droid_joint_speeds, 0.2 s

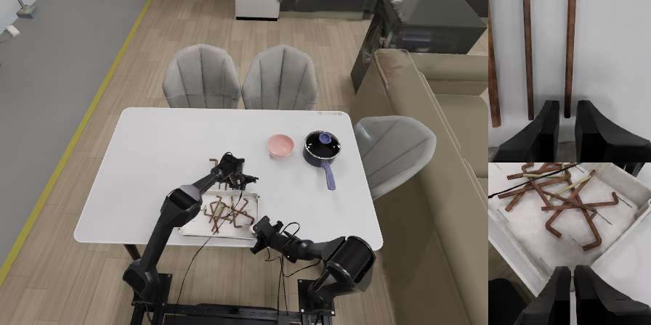R joints 46 86 -15 1 -21 -2, 203 -80 54, 48 50 -72, 72 -69 0, 2. L joints -33 139 -114 -4 60 -31, 420 -4 15, 10 -14 -99, -3 -99 13, 14. Camera -140 -42 1045, 56 2 -83, 4 -100 0

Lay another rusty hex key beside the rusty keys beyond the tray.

[0.00, 0.00, 0.00, 0.00, 0.00, 0.00, 0.97, 0.00, -0.19, -0.17, 0.02, 0.36, -0.02, 0.84]
